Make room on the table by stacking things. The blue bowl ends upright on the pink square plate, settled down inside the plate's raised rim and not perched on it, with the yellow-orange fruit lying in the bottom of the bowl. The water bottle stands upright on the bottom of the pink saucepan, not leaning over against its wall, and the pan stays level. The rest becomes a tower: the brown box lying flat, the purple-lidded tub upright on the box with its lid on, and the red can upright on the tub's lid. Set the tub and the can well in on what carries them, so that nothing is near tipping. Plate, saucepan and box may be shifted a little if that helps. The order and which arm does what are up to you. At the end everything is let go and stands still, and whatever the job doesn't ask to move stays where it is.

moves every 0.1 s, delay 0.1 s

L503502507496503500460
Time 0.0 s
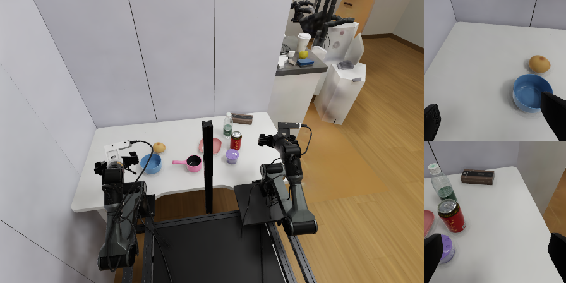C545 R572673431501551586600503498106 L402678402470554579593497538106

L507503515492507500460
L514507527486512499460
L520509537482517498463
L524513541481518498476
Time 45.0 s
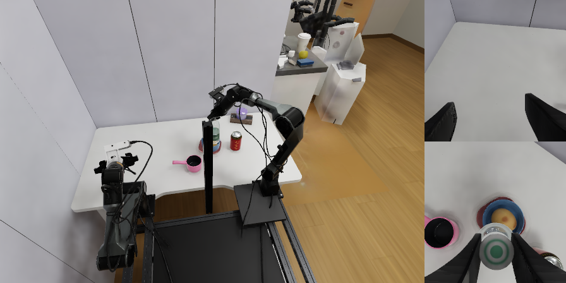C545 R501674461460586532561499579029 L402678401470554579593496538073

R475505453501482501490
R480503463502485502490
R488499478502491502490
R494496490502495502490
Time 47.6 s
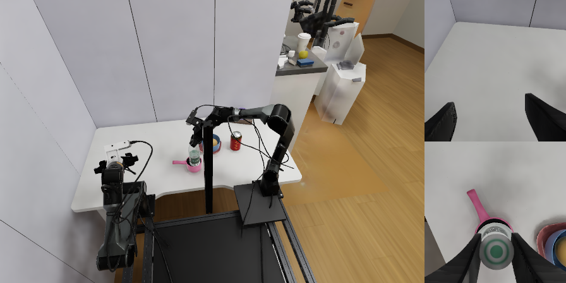C545 R477693440450585518532499595029 L402678401470554579593496538073

R498520502
R499516501
R499511501
R500508501
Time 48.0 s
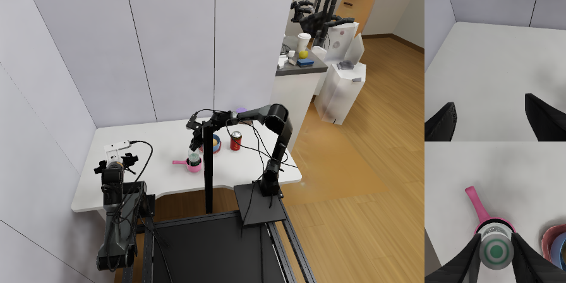C545 R476697440450584518532499595029 L402678401470554579593496538073

R500506501
R501506501
R501506501
R501506501
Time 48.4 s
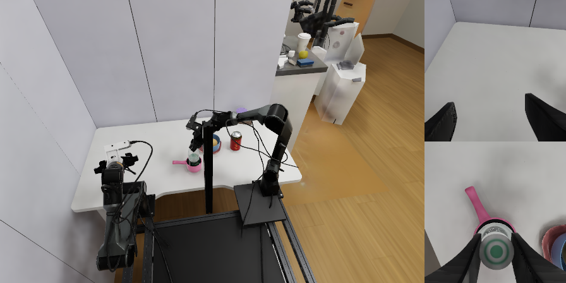C545 R476698440450584518532499595029 L402678401470554579593496538073

R501504501
R501503501
R500502501
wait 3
R500501500499501500533
R500502500499500500533
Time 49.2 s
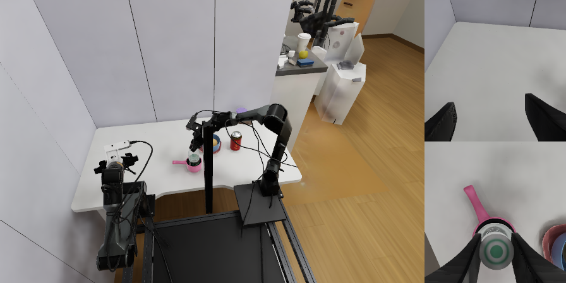C545 R476698440450585518533499594035 L402678401470554579593496538073

R500501500500500500526
R500498499500500500507
R500498499
R500498499
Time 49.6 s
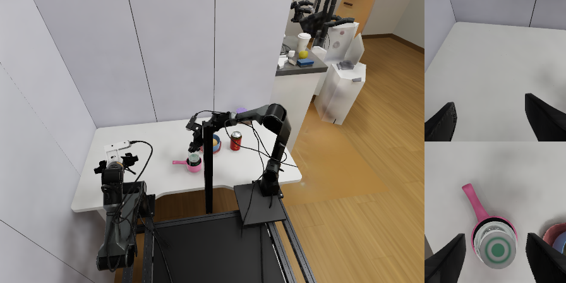C545 R476699441451585518533499594061 L402678401470554579593496538073

R500498499
R500498499
R500498500
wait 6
R505490498500500500535
R509481496500500500535
R513476497500500500520
R514476498
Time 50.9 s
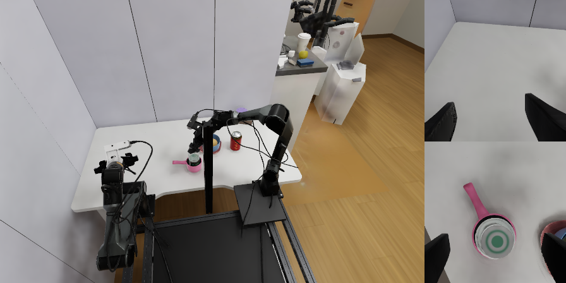C545 R479694440451585518533499594095 L402678401470554579593496538073

R519483508500504500500
R524489517500508499500
R536495530499514498500
R546501538498518498500
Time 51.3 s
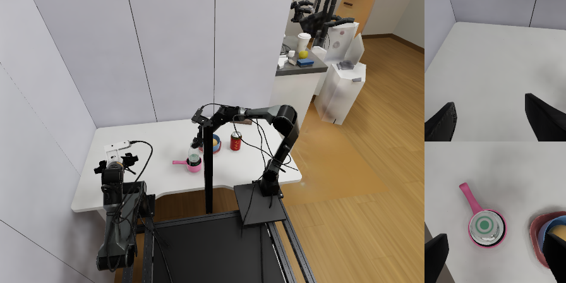C545 R485688444452585522540499592095 L402678401470554579593496538073

R557506543498522497500
R563509543498524497500
R567512539498525497500
R570514535498526497500
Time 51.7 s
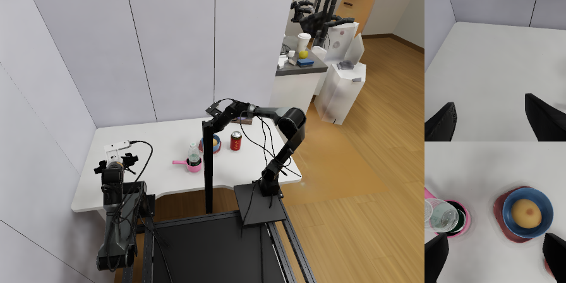C545 R505690459461586533563499577095 L402678401470554579593496538073

R571518529498526498500
R571519525498526498500
R564521519499523498500
R555520515500521499500
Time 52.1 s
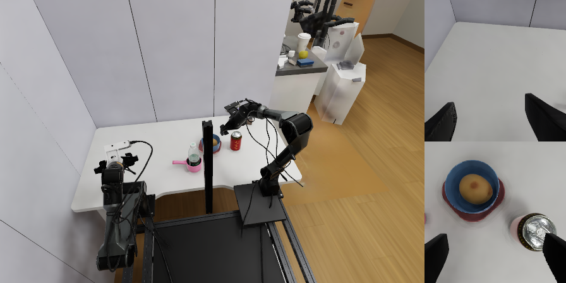C545 R529695467475588539584499555095 L402678401470554579593496538073

R540521509501515500500
R528521506501510500500
R515514504502505500500
R506507503
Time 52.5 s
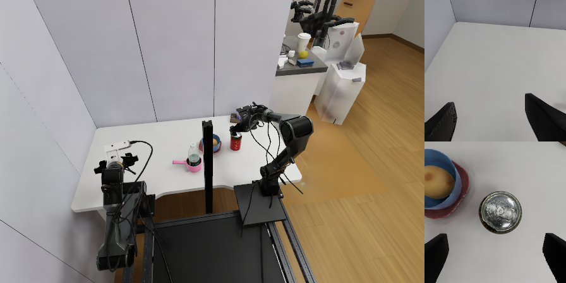C545 R540701469481589542591500542095 L402678401470554579593496538073

R502503503
R501502502
R501502502
R501502502
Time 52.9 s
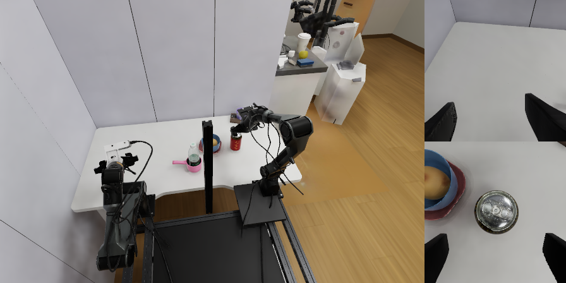C545 R541702469481588543591500542095 L402678401470554579593496538073

R501502501
R501502501
hold
hold
